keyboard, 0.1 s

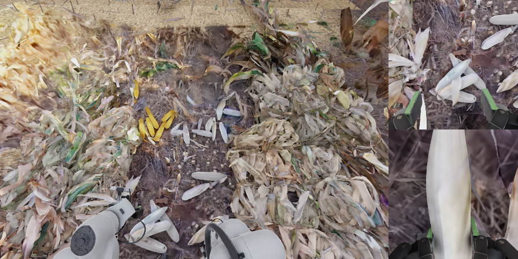R 152 1319 99, 5 100 -8, -52 9 85, 50. L -293 865 219, 1 88 47, 100 2 -6, 90. Camera 1547, 0 79 61, 100 0 0

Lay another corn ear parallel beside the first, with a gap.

R> x40
